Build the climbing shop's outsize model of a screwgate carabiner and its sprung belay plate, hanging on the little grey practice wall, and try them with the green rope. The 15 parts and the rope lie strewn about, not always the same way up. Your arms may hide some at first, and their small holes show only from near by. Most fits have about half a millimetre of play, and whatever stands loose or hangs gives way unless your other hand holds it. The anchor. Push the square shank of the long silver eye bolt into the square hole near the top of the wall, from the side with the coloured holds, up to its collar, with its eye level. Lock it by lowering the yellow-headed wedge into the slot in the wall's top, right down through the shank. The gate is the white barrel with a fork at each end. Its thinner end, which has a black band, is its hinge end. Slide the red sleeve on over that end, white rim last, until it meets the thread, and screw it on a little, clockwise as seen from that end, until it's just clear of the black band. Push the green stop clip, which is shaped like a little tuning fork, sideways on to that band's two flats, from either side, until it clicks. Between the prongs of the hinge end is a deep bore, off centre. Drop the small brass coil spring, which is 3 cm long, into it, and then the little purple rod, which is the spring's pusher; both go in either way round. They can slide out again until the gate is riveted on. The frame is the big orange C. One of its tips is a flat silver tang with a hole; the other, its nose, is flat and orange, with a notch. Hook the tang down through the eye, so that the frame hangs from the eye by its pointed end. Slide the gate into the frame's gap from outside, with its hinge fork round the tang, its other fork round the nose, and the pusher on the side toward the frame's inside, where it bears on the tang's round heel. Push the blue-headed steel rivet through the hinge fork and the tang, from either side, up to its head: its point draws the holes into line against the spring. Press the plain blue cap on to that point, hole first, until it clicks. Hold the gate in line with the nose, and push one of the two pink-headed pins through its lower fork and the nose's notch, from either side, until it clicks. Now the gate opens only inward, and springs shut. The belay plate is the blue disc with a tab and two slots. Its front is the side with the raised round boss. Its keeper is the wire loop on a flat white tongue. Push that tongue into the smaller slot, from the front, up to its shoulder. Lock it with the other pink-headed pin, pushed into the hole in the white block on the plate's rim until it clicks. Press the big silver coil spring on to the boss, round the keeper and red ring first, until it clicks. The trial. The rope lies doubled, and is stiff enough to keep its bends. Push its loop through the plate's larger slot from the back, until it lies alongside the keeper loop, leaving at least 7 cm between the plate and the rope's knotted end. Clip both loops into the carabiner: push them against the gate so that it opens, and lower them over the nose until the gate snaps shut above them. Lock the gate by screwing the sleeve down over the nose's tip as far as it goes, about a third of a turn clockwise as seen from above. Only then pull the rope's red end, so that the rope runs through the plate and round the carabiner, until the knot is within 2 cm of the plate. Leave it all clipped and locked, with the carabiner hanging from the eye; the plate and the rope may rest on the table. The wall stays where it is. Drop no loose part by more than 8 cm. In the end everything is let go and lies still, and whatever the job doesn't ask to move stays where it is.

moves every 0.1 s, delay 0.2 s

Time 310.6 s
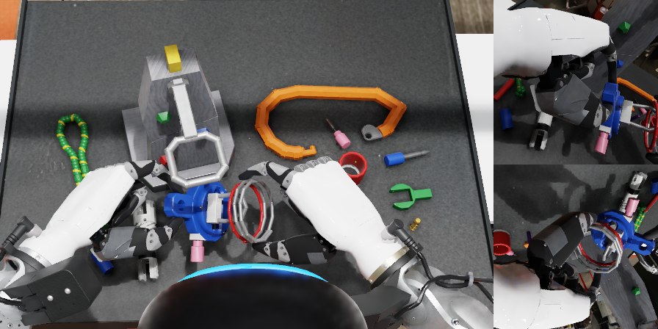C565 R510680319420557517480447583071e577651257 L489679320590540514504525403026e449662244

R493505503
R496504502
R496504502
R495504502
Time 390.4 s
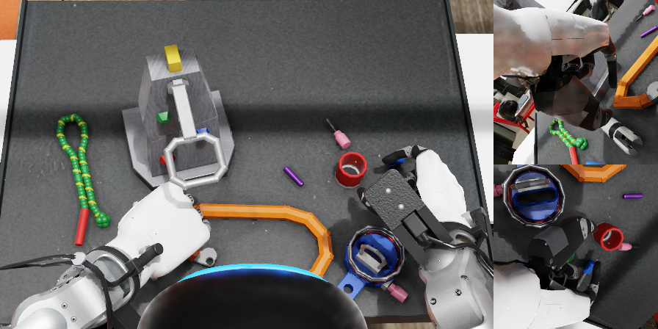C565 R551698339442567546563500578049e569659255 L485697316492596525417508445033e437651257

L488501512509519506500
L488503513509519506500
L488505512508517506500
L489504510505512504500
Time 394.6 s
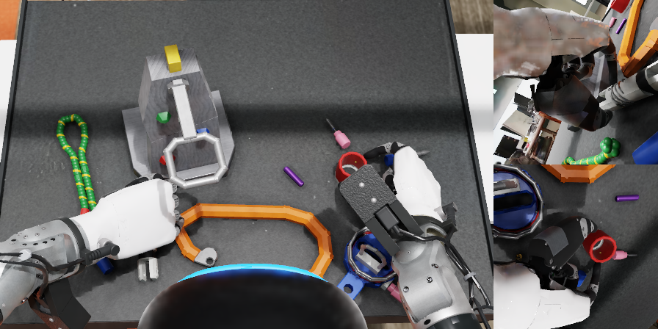C565 R546705343443567548564500577049e563661260 L477707329495587549401501489035e437646267

R495500501
R495500501
R495500501
R496500501
R498500501
hold
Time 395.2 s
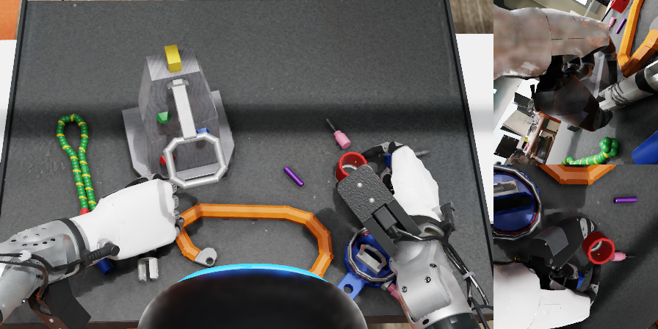C565 R545705344443567547563499578049e563661261 L477707329495587549401501489035e437646267

hold
R499500500500499500460 L501500500500500499461
R499500500500499500460 L500500500500500499461
R499500500500500500470 L500500500500500500477
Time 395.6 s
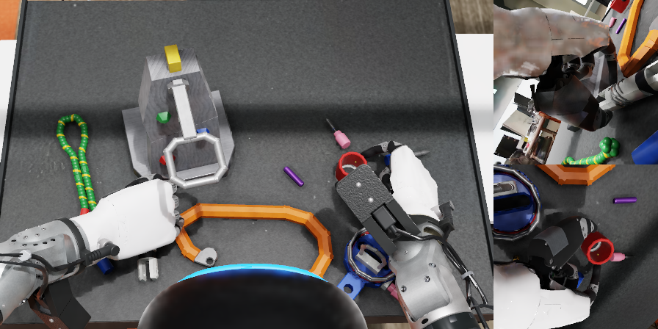C565 R545705344443567547563499578043e563661261 L477707328496587549401501489031e437646267

R500500500500500500470 L499501500500499500477
R501500500500500499470 L499501500500499500477
hold
hold
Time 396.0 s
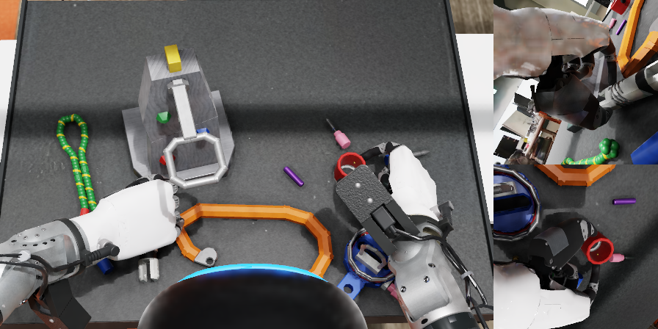C565 R545705344442567547563499578037e563661261 L477707328496587549401502489028e437646266

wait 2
R500487500 L500492499
R500475500 L500483497
R500465500 L501476495
R500463500 L503475494
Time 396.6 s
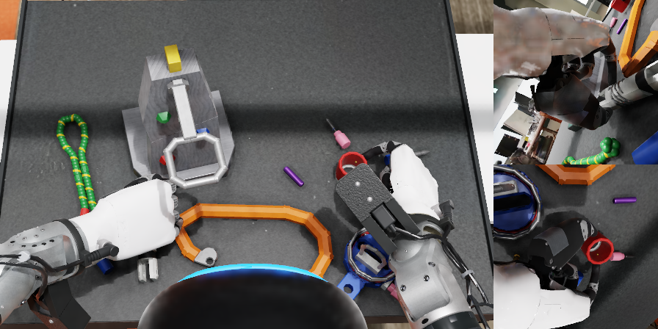C565 R545702344443568547562498578037e564661261 L476705328495587549401501488028e436645266

R501476500 L503480495
R499488500 L503485497
R500496500 L502489498
R500497501 L501491498
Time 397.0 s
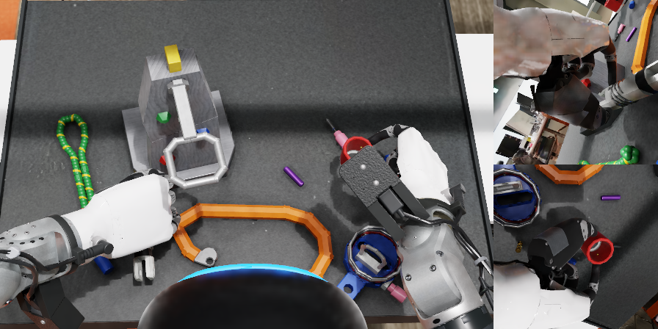C565 R545694344443568546562498578037e566659261 L477698326496587549401501489028e433641264

R500497501 L500491498
R500497501 L500492499
R500497501 L500494500
R500497501 L500497500
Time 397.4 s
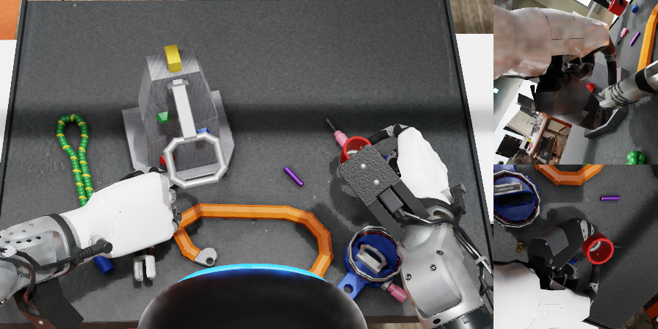C565 R545693344443568547562498578037e566659261 L477695326496587549401502489028e432640264

R500497501
R500497501 L499499501
R500498501
hold
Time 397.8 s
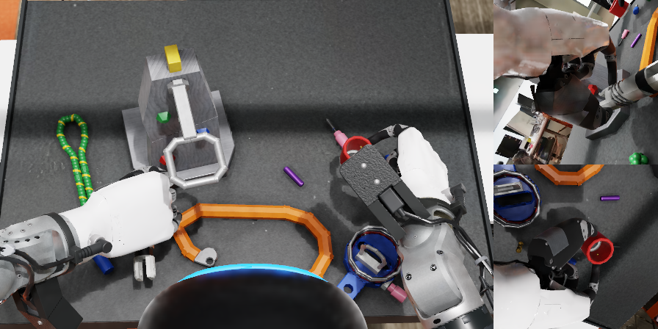C565 R545693344443568547563499578037e566659261 L477695325496587549401502489028e432639264

hold
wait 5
L498498492493497499490
L497496484486494498490
L500493479481491496490
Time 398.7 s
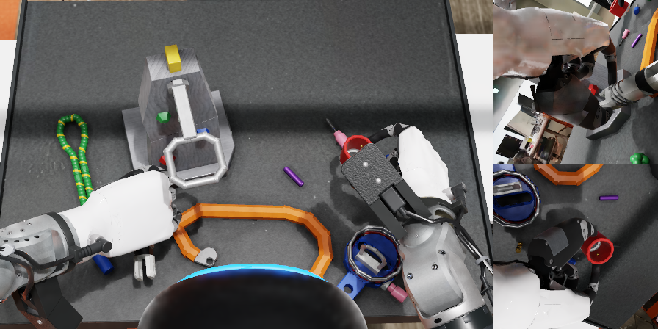C565 R545693344443567547563499578037e566659261 L476695325495588548401501488028e432638264

L505492480480491494490
L506492481480491494490
L506493482479491495490
L505493483479490495490
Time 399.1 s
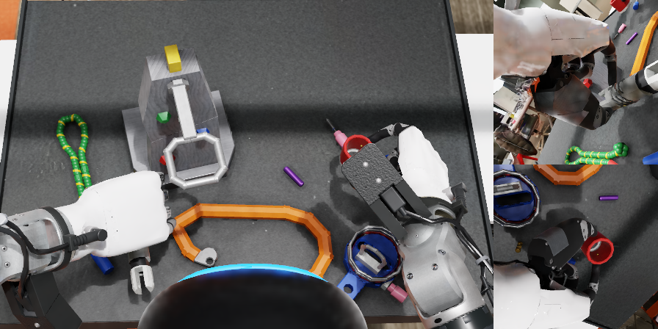C565 R545693344443567547563499578037e566659261 L476692319495596527403502477028e431636264

L505494483479490495490
L506495482479490495490
L507495483478490495490
L508494483478490494490
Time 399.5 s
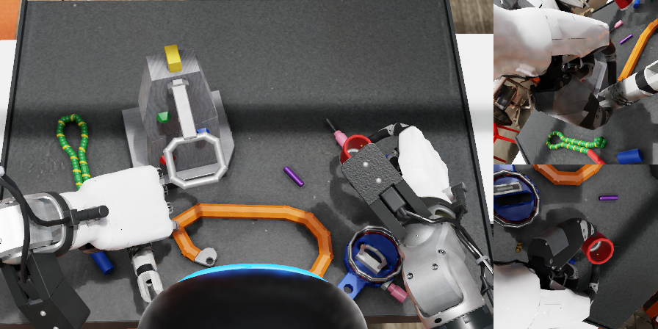C565 R545693344443567547563499578037e566659261 L477690314497600503406499465028e431634267

L508494483478490494490
R496493497505496497490 L508494484479490495490
R492485494511492493490 L509493486479490495490
R488481492516489489490 L509493487479489495490
